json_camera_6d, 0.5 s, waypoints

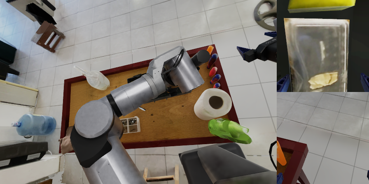R 435 -195 503, -13 -56 82, 88 -44 -16, 103. L 133 -53 650, -1 5 100, -27 -96 5, 86. Camera 703, -29 -26 -92
{"right": {"position": [0.435, -0.195, 0.503], "rotation": [-0.456, -0.696, -0.554, 0.880, -0.445, -0.165], "gripper": 0.103}, "left": {"position": [0.133, -0.053, 0.650], "rotation": [-0.964, 0.265, -0.023, -0.265, -0.963, 0.048], "gripper": 0.086}}

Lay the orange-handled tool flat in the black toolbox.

{"right": {"position": [0.435, -0.195, 0.503], "rotation": [-0.456, -0.696, -0.554, 0.880, -0.445, -0.165], "gripper": 0.103}, "left": {"position": [0.129, -0.077, 0.651], "rotation": [-0.961, 0.275, -0.018, -0.274, -0.961, -0.026], "gripper": 0.089}}
